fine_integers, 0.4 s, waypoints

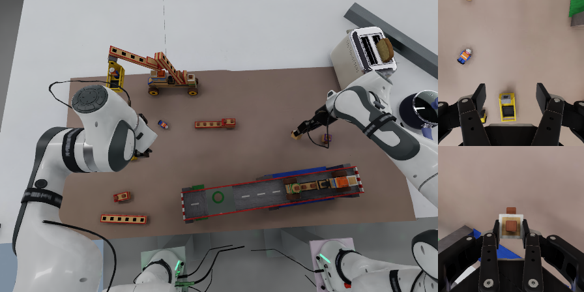R 563 -230 89, -25 47 -85, 23 -82 -53, 32. L 517 379 226, 0 0 -100, -100 -7 0, 68. Camera 324 140 934, 23 -2 -97, -5 -100 1
56288,-23001,8932,-25687,-3902,2408,3161,51688,37929,22622,22942,-21433,16,6768

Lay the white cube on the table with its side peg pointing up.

53373,-9344,7280,-24370,2439,5838,0,51693,37929,22610,22952,-21413,17,6834
